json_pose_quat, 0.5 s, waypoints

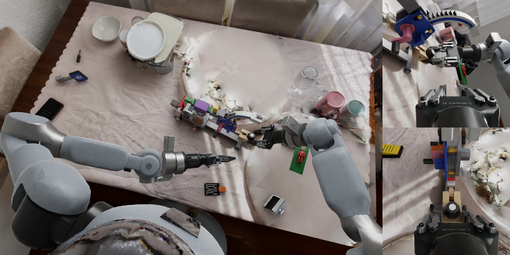R 482 -80 55, -6 60 -80, 100 3 -5, 38. L 345 -43 151, 57 -77 -29, -12 -43 90, 26. Camera 100 -12 1011, 31 16 -94, 46 -89 0
{"right": {"position": [0.482, -0.080, 0.055], "rotation": [0.244, -0.665, -0.677, -0.203], "gripper": 0.038}, "left": {"position": [0.345, -0.043, 0.151], "rotation": [0.523, 0.797, 0.112, 0.282], "gripper": 0.026}}

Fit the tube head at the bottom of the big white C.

{"right": {"position": [0.481, -0.067, 0.054], "rotation": [0.242, -0.664, -0.678, -0.202], "gripper": 0.000}, "left": {"position": [0.345, -0.042, 0.151], "gripper": 0.027}}
